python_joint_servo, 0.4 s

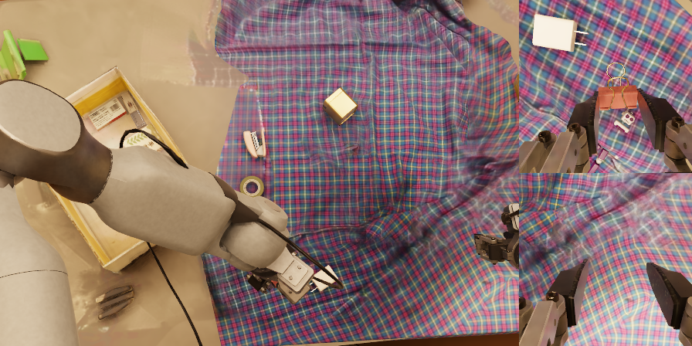R joints 20 -9 -97 123 94 -26 25, 283 -375 151, 30 3 -95, 8 -100 0, 52. L joints -21 -76 104 -107 -31 32 26, 222 -6 74, -12 -12 -99, -73 68 1, 31. Camera 146 28 1238, 23 0 -97, -1 -100 0
right.servo_j([0.342, -0.151, -1.690, 2.154, 1.632, -0.449, 0.442])
right.gripper.move(0.052)
left.servo_j([-0.361, -1.322, 1.822, -1.865, -0.540, 0.556, 0.448])
left.gripper.move(0.031)

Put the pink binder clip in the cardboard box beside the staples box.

left.servo_j([-0.553, -1.195, 1.829, -1.942, -0.528, 0.449, 0.565])
left.gripper.move(0.019)
